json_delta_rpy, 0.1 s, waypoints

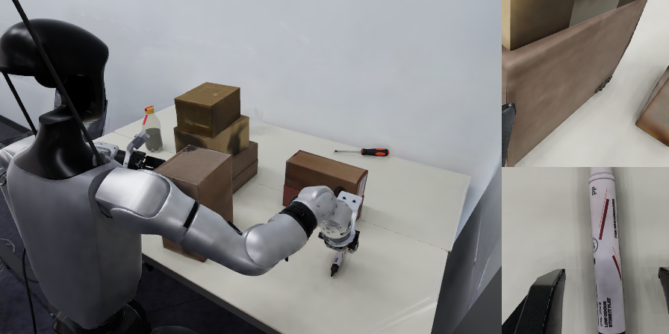R 335 -351 46, 56 4 -83, 6 -100 0, 40. L 298 116 99, 53 -79 -30, -76 -60 24, 82. Camera -273 -499 595, 73 46 -51, 53 -85 1

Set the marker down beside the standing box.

{"right": {"position": {"x": -0.1, "y": -0.6, "z": -2.1}, "rotation": {"roll": 0.3, "pitch": -0.6, "yaw": 0.1}, "grip": 0.49}}
